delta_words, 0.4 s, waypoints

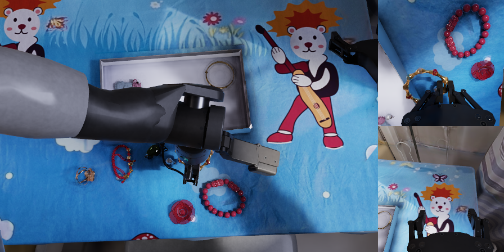R 287 692 369, -10 56 82, 99 -3 15, 72. L 10 844 171, 1 100 -2, -18 -2 -98, 8. Camera 906, 0 96 29, 100 0 0

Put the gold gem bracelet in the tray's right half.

L left 10 up 5 away 144 tipaway 1 close 8
